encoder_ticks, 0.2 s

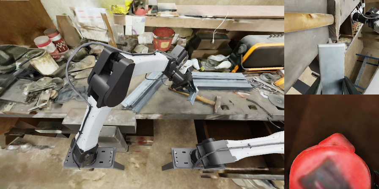R joints -83 168 127 -29 -4 -12, 80 -811 -166, 11 -33 -94, -94 -33 1, 95. L joints -46 128 104 -34 47 -34, 279 -236 119, -28 -76 -58, -28 -51 81, 25. Camera -62 3 561, 58 1 -81, 1 -100 0
1103,3957,3489,1720,2001,1911,95,1527,3506,3226,1660,2585,1656,25

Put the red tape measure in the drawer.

1098,3958,3490,1727,1999,1917,96,1526,3506,3235,1654,2582,1662,0
